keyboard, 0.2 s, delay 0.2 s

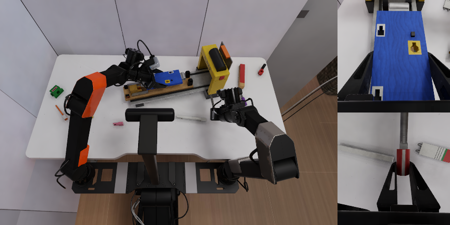R 227 813 413, -18 87 46, 98 16 8, 18. L -9 780 577, 83 52 19, 24 -3 -97, 76. Camera 896, 2 89 46, 100 -2 0

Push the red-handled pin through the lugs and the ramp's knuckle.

R> a21 r6 w14 q2 l2 x18 L> x15
